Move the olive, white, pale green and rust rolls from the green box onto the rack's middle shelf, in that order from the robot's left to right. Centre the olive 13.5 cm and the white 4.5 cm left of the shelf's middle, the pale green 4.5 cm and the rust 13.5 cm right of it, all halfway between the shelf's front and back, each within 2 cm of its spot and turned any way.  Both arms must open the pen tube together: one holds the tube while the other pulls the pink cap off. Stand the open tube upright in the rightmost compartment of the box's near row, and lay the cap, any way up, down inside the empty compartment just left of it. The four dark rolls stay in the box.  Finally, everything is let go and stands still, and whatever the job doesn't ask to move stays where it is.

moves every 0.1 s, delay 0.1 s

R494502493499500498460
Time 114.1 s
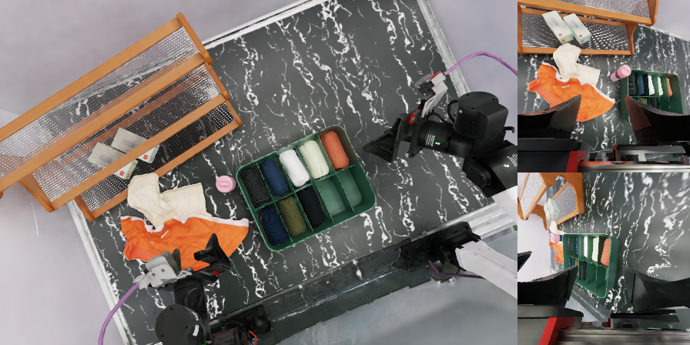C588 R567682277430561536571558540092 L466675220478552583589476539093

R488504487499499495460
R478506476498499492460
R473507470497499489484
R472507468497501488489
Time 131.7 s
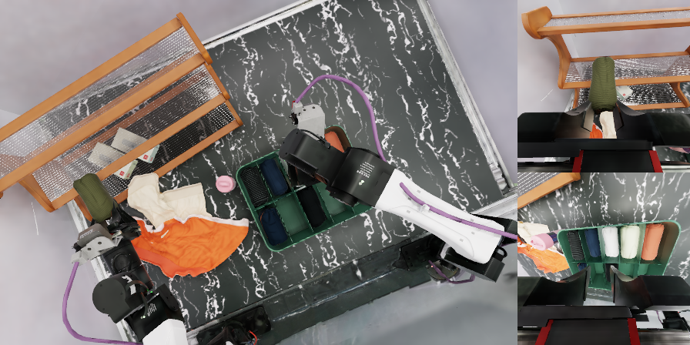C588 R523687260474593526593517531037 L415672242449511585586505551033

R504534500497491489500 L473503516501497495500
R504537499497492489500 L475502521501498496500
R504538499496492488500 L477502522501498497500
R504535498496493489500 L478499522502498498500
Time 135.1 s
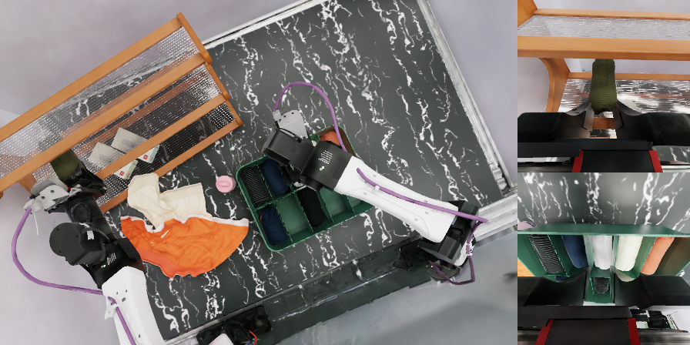C588 R525706260490598517591502541037 L397677262447513584585500553033

R501533500496500493500 L503510498
R500529500497500494500 L503510496500500500531
R499525500497500495500 L503511496499500500531
R500523500498500496500 L503513496499500499524
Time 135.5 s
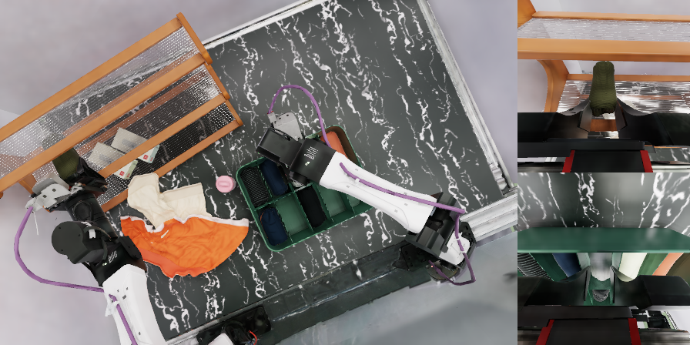C588 R526714260496599513591498541037 L397676263447511584585500553051

R500525501498500496500 L503515495
R500525500498501497494 L509515487
R500525501498501497494 L514512479498500498500
R500523500498501498492 L520502470
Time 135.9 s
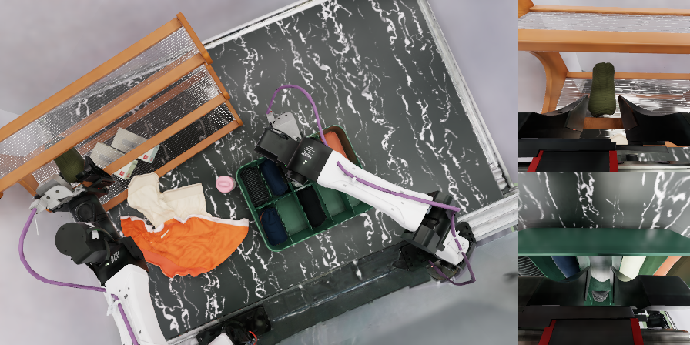C588 R526715260498599513591496542034 L398679262447512584585500553064

R500520500499501498495 L524486462
R500520500 L522485467
R500518500499501498494 L522484467
R501516501499501499494 L522487465
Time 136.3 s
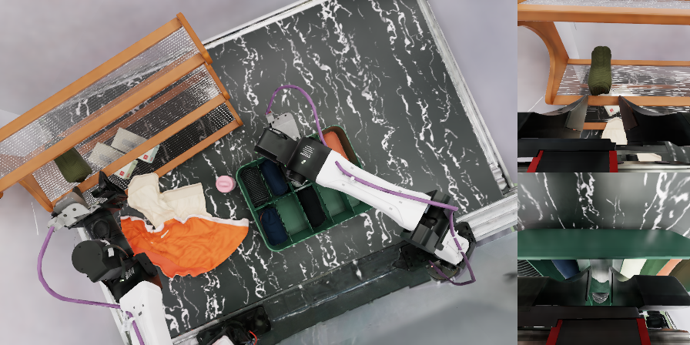C588 R525716260498599512591496542031 L405679253447512584585500553064

R501515501499501499505 L520494468499501500500
R501509500500501500500 L525493469499502501500
R500504499501501501500 L530492472499504502500
R500503499 L528498476498505501500
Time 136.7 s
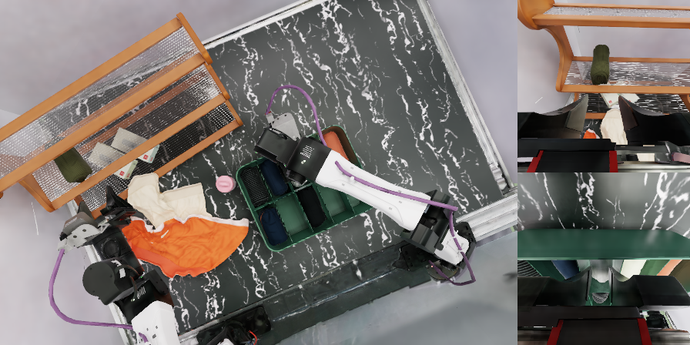C588 R525716260498599512591496542031 L412676244447511584584500554064

R501493500502501503500 L535498482498507503514
R501483501503501505500 L540499487498509504514
R501477501503501506500 L544504488497510504510
R500470500504501507500 L548502492497512506500
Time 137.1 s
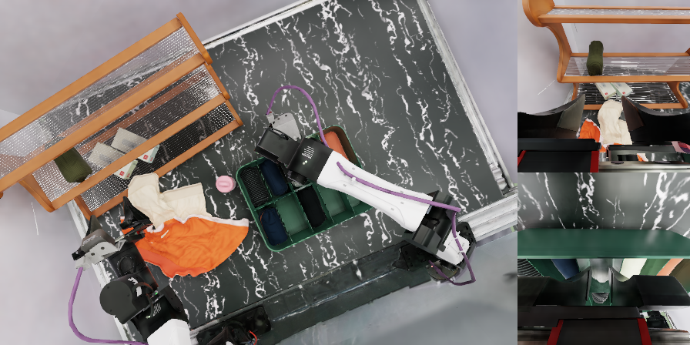C588 R526716260497599513591497542031 L423675238451509587587501549077

R500463500505501509500 L547501495497513508500
R500455499505501510500 L550504496497513508500
R500455500505501510500 L539506497496511507500
R499450500506501511500 L538505497497510507500
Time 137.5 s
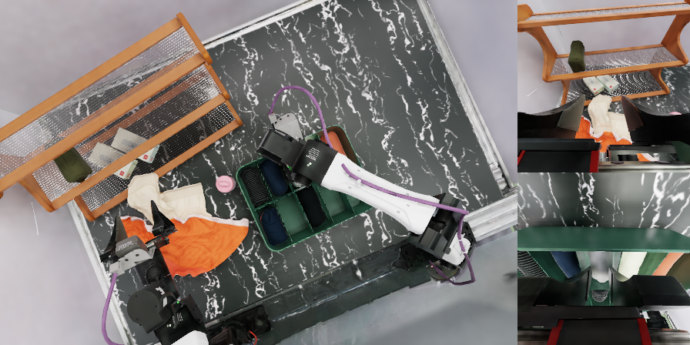C588 R526713260494599515591499542031 L435674238460506591592506540077

R500450500506501511500 L538504496497510507500
R501448499505501511500 L545507495497511508500
R501455499505501509500 L534506496497509507500
R501448498505502511500 L531506495497507507500
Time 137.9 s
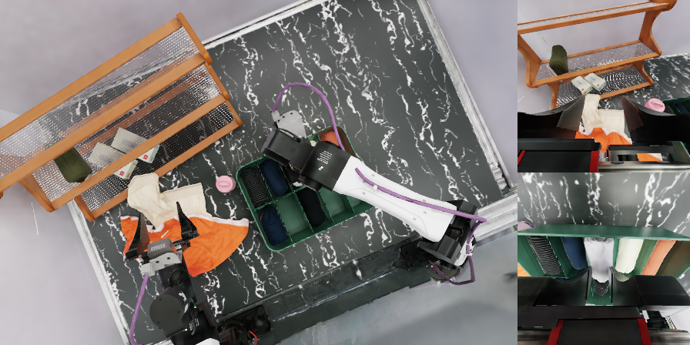C588 R525705260487597518591504542031 L451673238474503596596512526077

R501440498506503513500 L531508495496507507500
R502434498507504515500 L534510494496507507500
R499432498506509517500 L540508495496509508500
R497434498504514518500 L538509495496508509500
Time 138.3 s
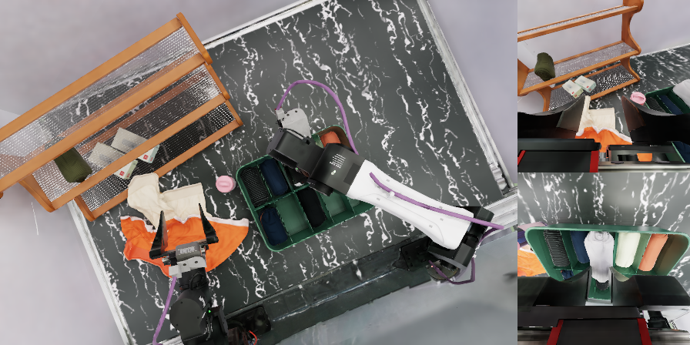C588 R524696260480595522591509541031 L462673238483501599597518517077

R496447498502514515500 L530511495496505508500
R494453498501517514500 L531512494496505508500
R494455497500519514500 L532511494496505508500
R496457497500517513500 L525509494496504507500
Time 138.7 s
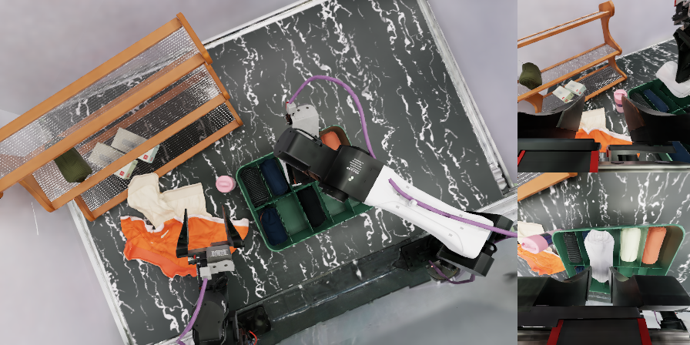C588 R522689260475594525594517528031 L475674238493501600597523507077

R496457498500518513500 L528508495497505508500
R496456498500520514500 L529510495496505509500
R497457498500517513500 L523511495496504508500
R496457498500518513500 L529510495497506509500
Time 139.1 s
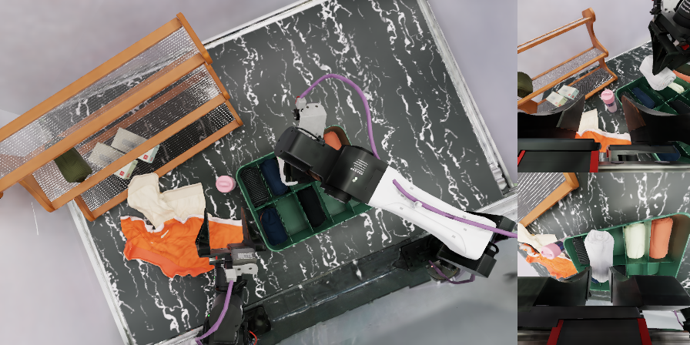C588 R520686261474593527596524512031 L487674237503501600596529497077

R495455497500519514500 L528511496497505509500
R496457497501516513500 L524511496497504508500
R496459496501516512500 L530510498497506509500
R497459496501516512500 L530507500499506509500
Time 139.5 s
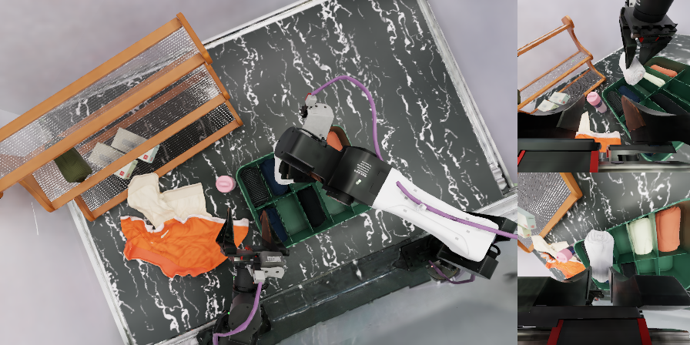C588 R518684261472592528596529499031 L496675236510503599594533489077

R497458497501515512500 L528504501500505509500
R499461497501513511500 L530500509501506508500
R501463497501512510500 L526494518502504507500
R502466497502509509500 L520489531503502505500
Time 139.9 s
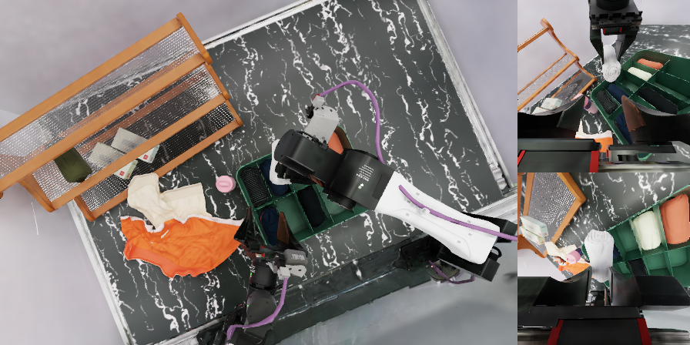C588 R516681261471591530593534487031 L507681237518508598590539480077

R503467497503506508500 L515483537505501502500
R503467497503503507500 L509478530507500500500
R504467497504502507500 L506478527507500500500
R504467497504502507500 L503479524507500500500
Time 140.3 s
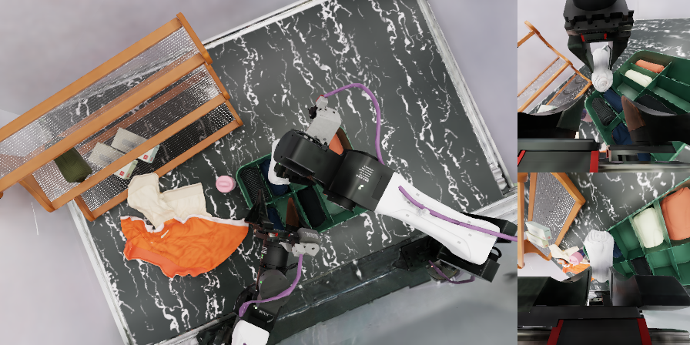C588 R515680261472591531592535482031 L512682245520510598588542478077

R504468497504502507500 L503480525506500500500
R504469497504502506500 L502483523505501500500
R503476498503501505500 L502484519504501500500
R502486499 L501484514504501500500
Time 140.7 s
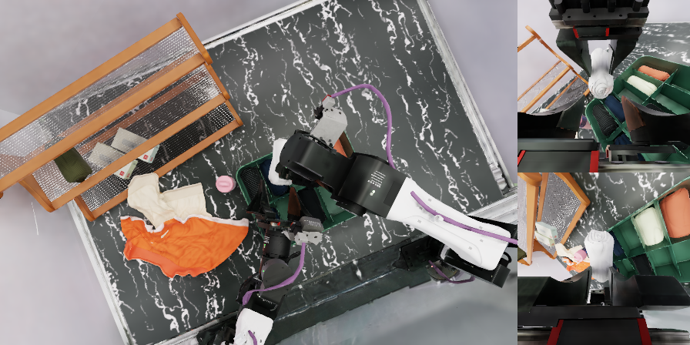C588 R516674260468589534590540482031 L513681251518509598589542480077

L502485512504502500500
R500506501 L502486512504502501500
R499507501 L502486514504502501500
R499506501 L503486515504501501500
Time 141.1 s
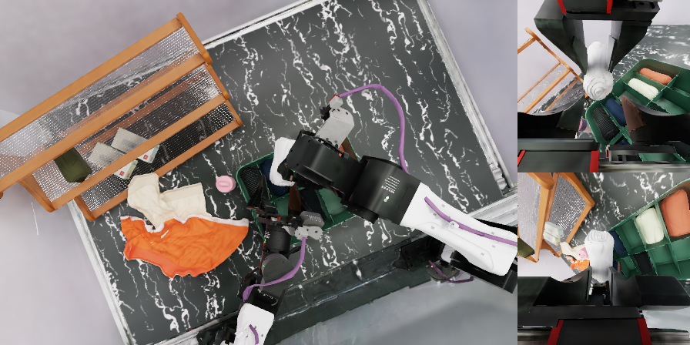C588 R517671260466587535589542482031 L513681253518508598589542480077

R499506501 L502486514504501501500
R499506501 L502486511504501500500
R499506501 L500486508504501500500
R499506501 L500486506504501500500
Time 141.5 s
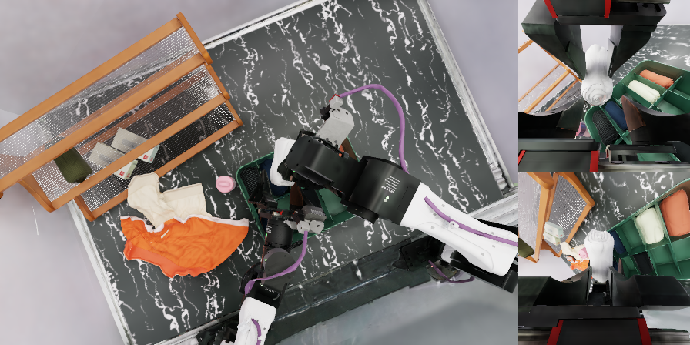C588 R517671260466587535589542482031 L514681256518508598589542480077

R499506501 L500486506504501500500
R499505501 L500486506503501501500
R499505501 L500487506503501501500
R499503500 L500489505503501501500
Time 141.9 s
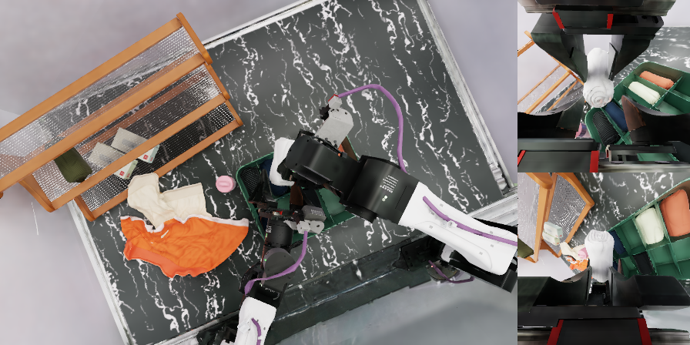C588 R516672260467588535589541482031 L514679257518506598589542481077

L500495502
hold
hold
hold
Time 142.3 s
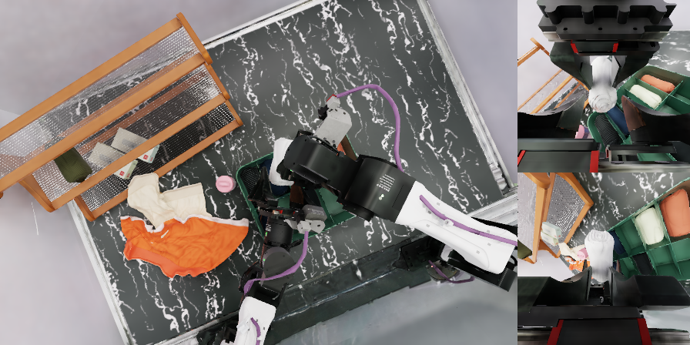C588 R516672260467588535589541482031 L514677257519505598588543481077

hold
hold
L499500500500500500460
L499500500500500500460
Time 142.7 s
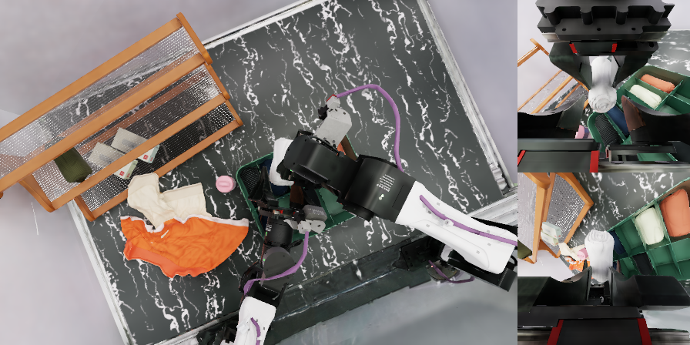C588 R516672260467588535589541482031 L514677257519505598588543481066

L499500500499500500464
L500500500500500499490
L500500500500500499493
hold
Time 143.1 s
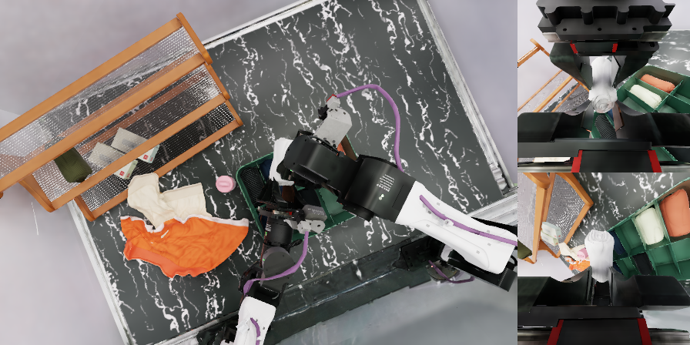C588 R516672260467588535589541482031 L514677257519505598588543480033

R500498500500500500522 L500500501
R500498500500500500522
R507492501500499500517
R515488501
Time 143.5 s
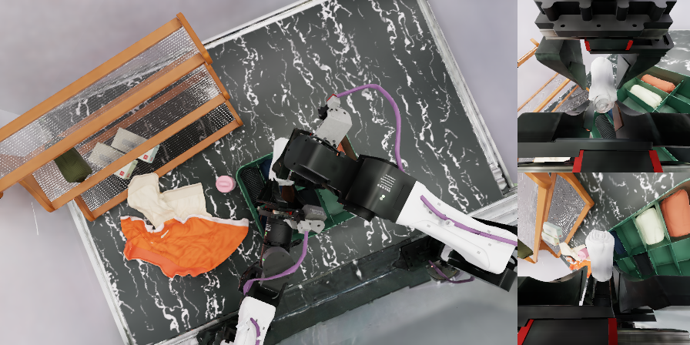C588 R516672260466587535589541482051 L514677257519505598588543481033

R521491502500496498485 L496500500500499499500
R526492502500493497485 L493499500500498498500
R526497503501490497489 L482498498500495497500
R526504502501488495500 L470497496500491495500
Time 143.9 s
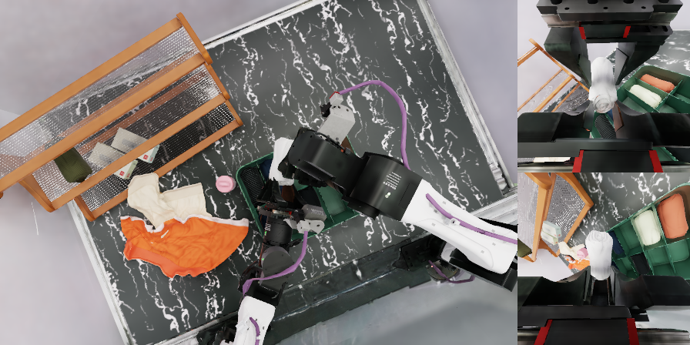C588 R519670261466588534590541485037 L514678258520505598588543480033

R522511501501488494500 L457496494500487493500
R518515500500488494500 L449494491501485491500
R513512500501489496500 L448497487500485491500
R509503500501491499500 L463503487498489493500
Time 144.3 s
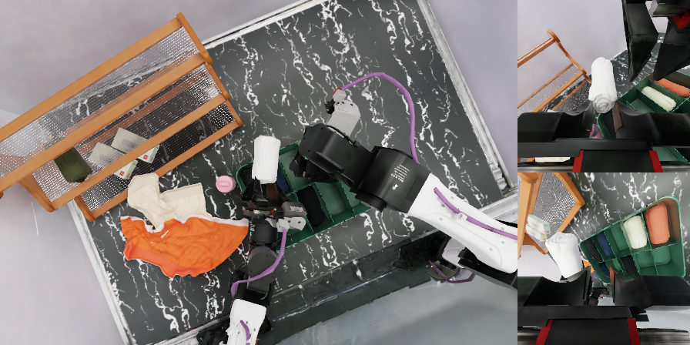C588 R525676261470590530594534494037 L500674258508501600593537492033

R508499501502492500500 L464507487497489493500
R508499501502492501500 L462509487496488492500
R510503501502491500500 L453510486496486491500
R509502501501493500500 L463510487496488493500
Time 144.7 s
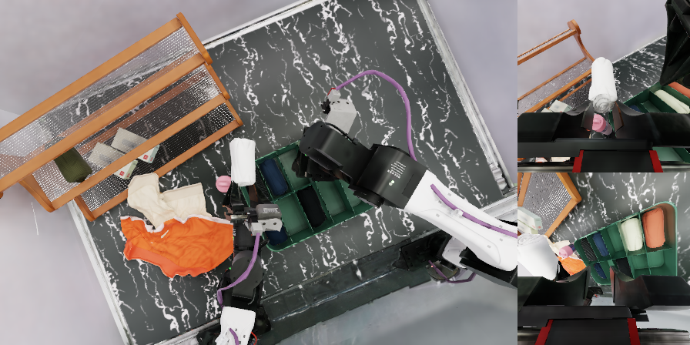C588 R526677262469591529595532500037 L490673257499501600595531501033

R508502502501493500500 L464509487497489493500
R508502502502492500500 L464510487497489492500
R510505502502491499500 L454510486496486491500
R509503501501493500500 L465510487496489493500
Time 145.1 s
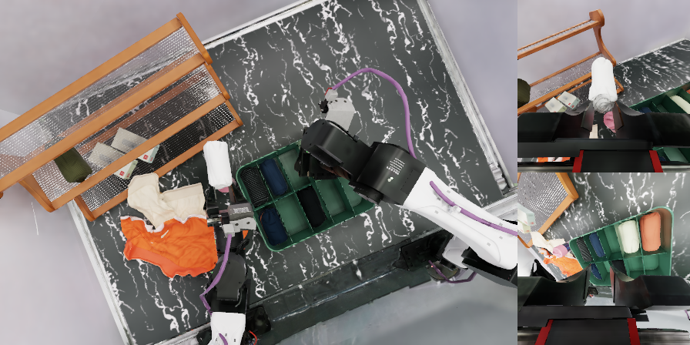C588 R527680262470591528595530505037 L478672256486501599596525513033

R509501502501493500500 L468509487497490493500
R509501502502492501500 L467507488497490492500
R510504502502491500500 L457505487498487491500
R509502501501493500500 L467503489499490492500
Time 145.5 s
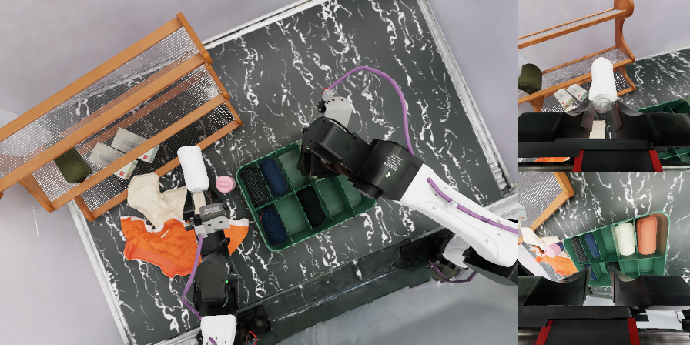C588 R530683263471592526595527512037 L463674253472505596595518526033

R508501501501492500500 L469498491500491492500
R508503501501492500500 L468494493501491492500
R509506501501491499500 L459492493501488491500
R509505501501493500500 L469491495501491493500
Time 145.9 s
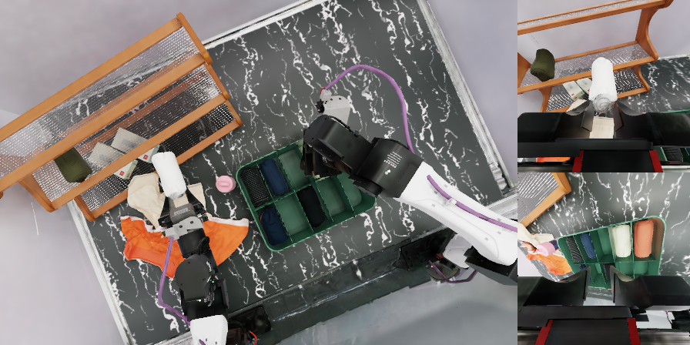C588 R531686264471592525595525518037 L451674250461507592592511538033

R509503502501493500500 L471496500500492493500
R509504502502492500500 L470502505499493493500
R510505502502491500500 L461505508498491492500
R508502501501493500500 L470505505498493493500
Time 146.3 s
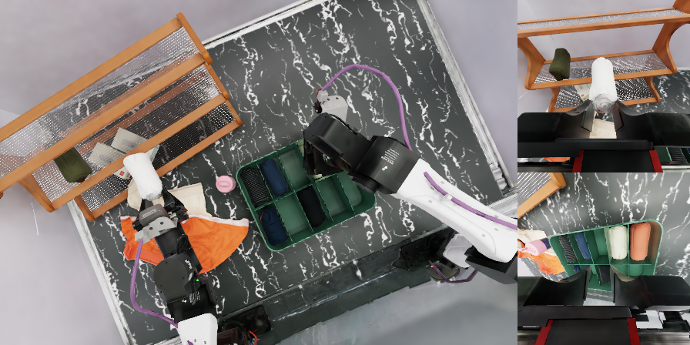C588 R533689264472593524595522524037 L440672251453509588588506547033

R509503501501492500500 L474505511499495494500
R509505502501491500500 L475504518500497495500
R509506502501491500500 L475504520500497496500
R511512502501490498500 L474505525500498497500
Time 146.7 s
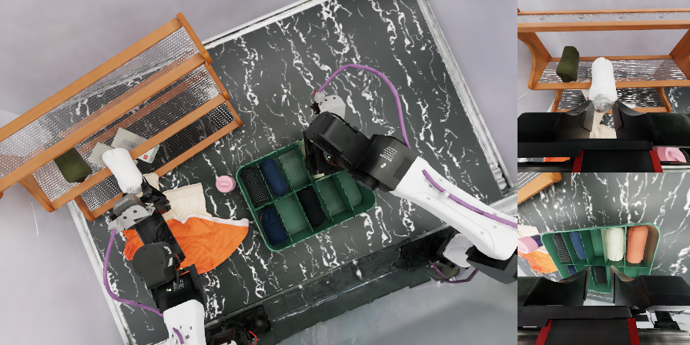C588 R535692265473594523593520530037 L430674256448512584585502552033

R511514502501489498500 L478503526
R510514501500490498500 L483499526501500499500
R508515501499492497500 L485499524
R506515501498494498500 L488497521
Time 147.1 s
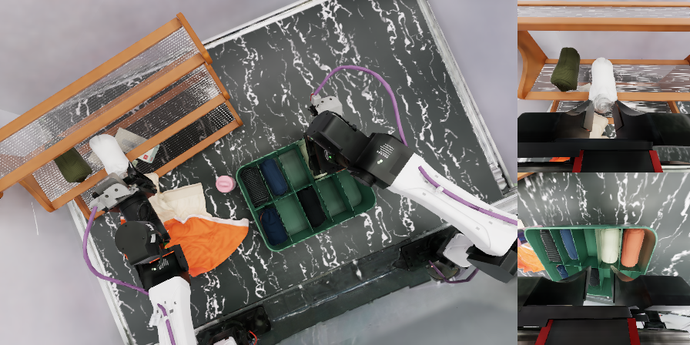C588 R537695265474594521591517537037 L424676263447514583584501554033

R505517500497495497500 L489496520
R505520500497496497500 L490498517
R506522499496497496500 L492498513
R506520499496497497500 L495497509
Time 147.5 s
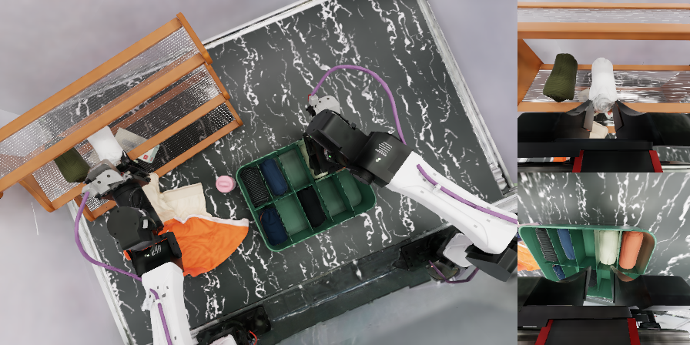C588 R537697266474594521590516540037 L421677268447514584585501553033

R505518499496498497500 L496495508
R505518499496498497500 L496495508
R505519499496499497500 L495496510
R505519498496499497500 L494497510
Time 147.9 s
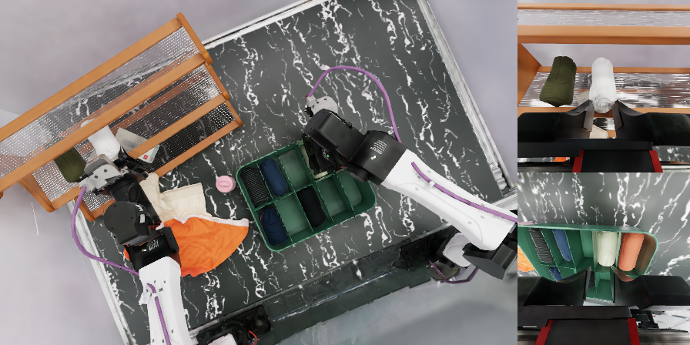C588 R537700266476595519590514541037 L419677271447514584585501553033

R505518498496499497500 L495498508
R505515498496499497500 L497497505
R505513498496499498500 L499497503
R505512498497499498500 L500496502
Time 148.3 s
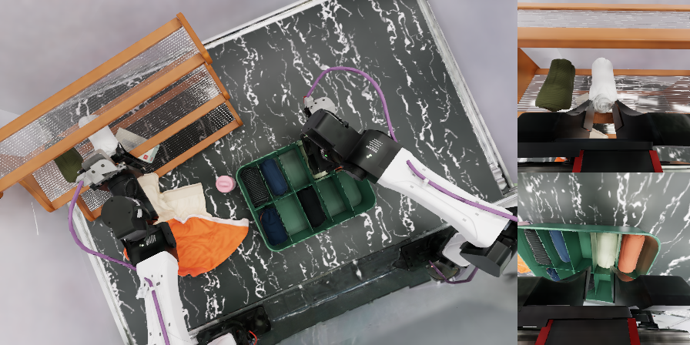C588 R537701266477596518590514541037 L418678273447514584585501553033

R504510498497499498500 L500496502
R505509498497499498500 L500496502
R504509498497499499500 L499496502
R504507498 L500497502
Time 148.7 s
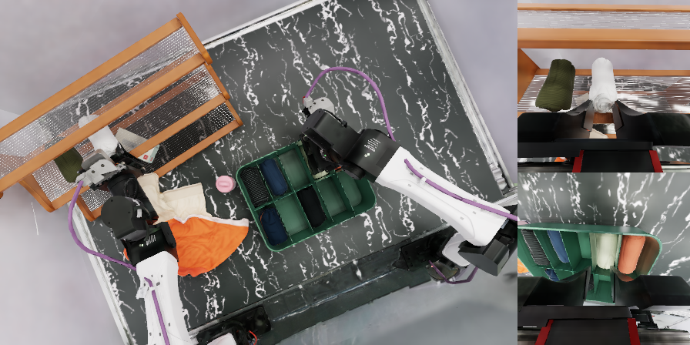C588 R538703266478596517590513542037 L418677273447514584585501553033

R502504499 L500498501
hold
hold
hold
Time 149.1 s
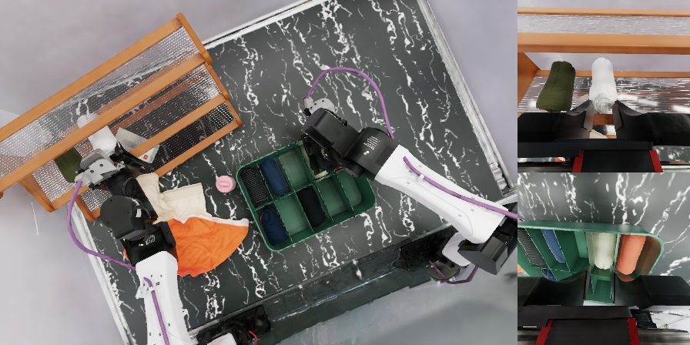C588 R539704265478596515590514542037 L418676273447513584585501553033

hold
R500504501500501499500 L500504500
R500509502499501497500 L500508499
R500517502497500496500 L500511499
R500523501496500494500 L500512498
R500524502496500494500 L500511497
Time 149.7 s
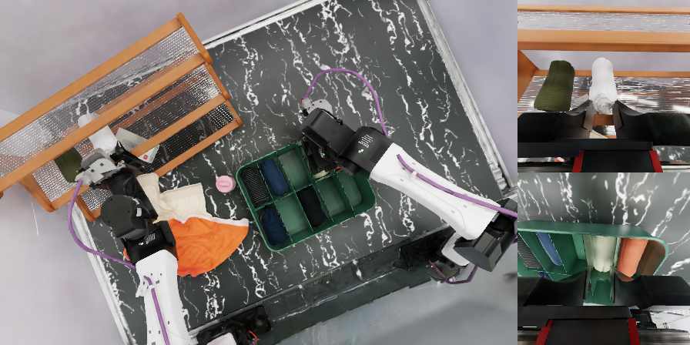C588 R539708265481597513590512542037 L418677274447513584585500553033

R499523502497501495500 L501511496
R499519503498501495500 L501512496499499500533
R500520503498501494500 L501513495499499499533
R501521503498501494500 L501515495498499499524
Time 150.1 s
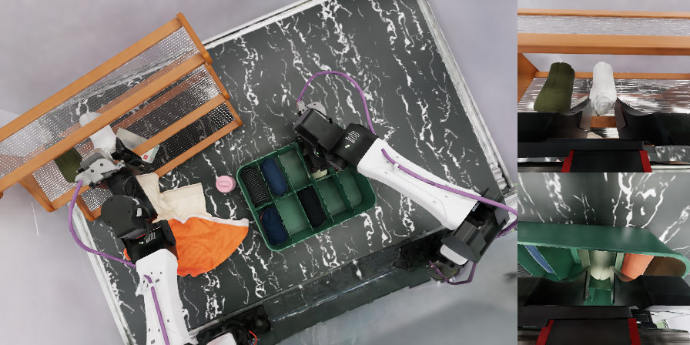C588 R538714265485599507590511541036 L417676274447510584585500553064

R502523503499501494500 L502517494497499499500
R502522503499501495494 L506517488497499498500
R502521503500501495495 L510515482496500498500
R502520503500501495493 L516506473
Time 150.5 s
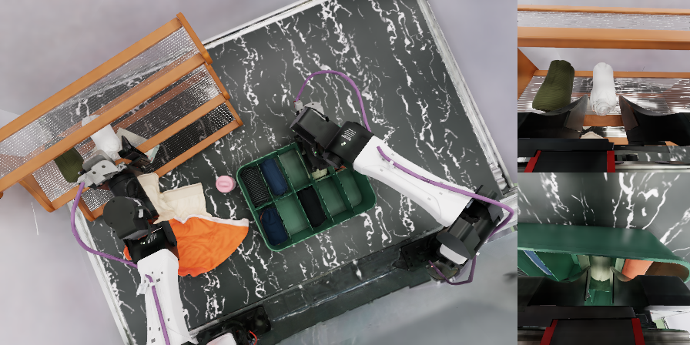C588 R538715265486599506590510541034 L418679273447512584585500553065

R503518503500501496495 L522490467
R503516503501501496493 L527488460
R503514503501501496493 L529487460
R503508503502501498490 L531488463500501501500
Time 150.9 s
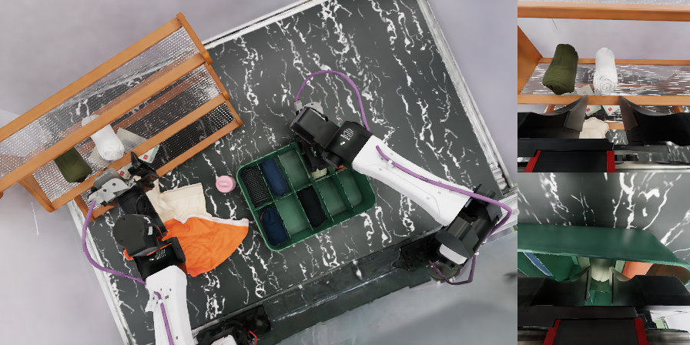C588 R538716265486599506590510541033 L423679262447512584585500553065

R503502503503501499490 L534491465499502502500
R503489503505501502490 L538495467499504503519
R503477503507501504490 L540497469498505504519
R503477503507501504490 L529499477498504504514
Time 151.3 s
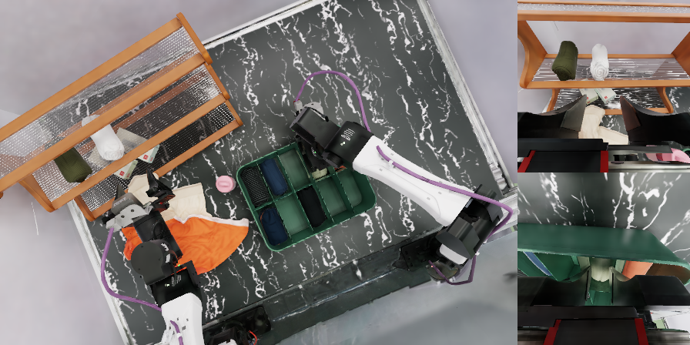C588 R538715265486599506590511541033 L433676254451510586587500550076

R502468503508501505504 L531499482497505506500
R502460504509501507500 L534502484496507507500
R501457504509501508490 L536505484496508507500
R501453504510501509490 L541502485497510509500
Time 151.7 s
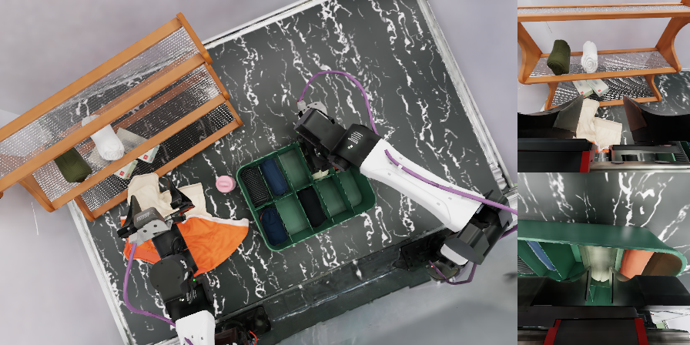C588 R538710265481598510590513542033 L445675248458508591591503542083

R502453504510501509490 L541501487497511510500
R502457502509501508504 L540503489497511510500
R501451502509503510500 L541503489497511510500
R499445501510504512490 L540503489498511511500
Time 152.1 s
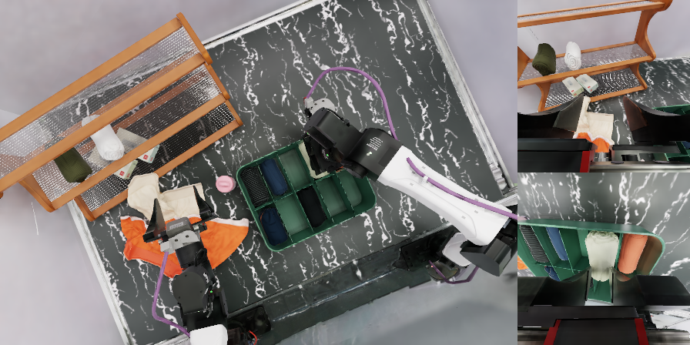C588 R538701265475595516589517543033 L458675246469506595595510530083

R498442500510505513490 L539503489498511511500
R492444498507509514490 L540503489498511511500
R487450497505514514504 L541501488499511511500
R485460497503514511500 L533501489499509510500
